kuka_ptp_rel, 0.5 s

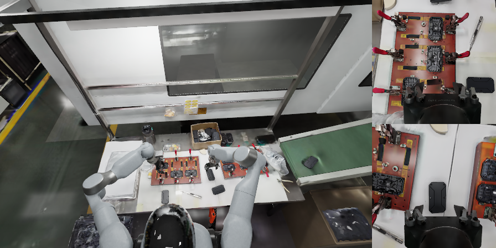R joints 38 67 -123 78 151 -40 15, 518 -253 349, 0 0 -100, 16 -99 0, 71. L joints -7 -50 61 -77 -20 35 63, 530 116 397, 0 -28 -96, -100 -1 1, 68. Camera -60 -54 1649, 64 -2 -77, -6 -100 -3

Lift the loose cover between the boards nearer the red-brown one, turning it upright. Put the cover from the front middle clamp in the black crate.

R: PTP_REL {A1 0.85, A2 1.96, A3 -3.17, A4 -0.04, A5 1.11, A6 0.95, A7 -2.60}
R: GRIP(72.4)
L: PTP_REL {A1 5.55, A2 -7.90, A3 0.79, A4 8.60, A5 0.72, A6 -3.34, A7 -5.23}
L: GRIP(67.8)
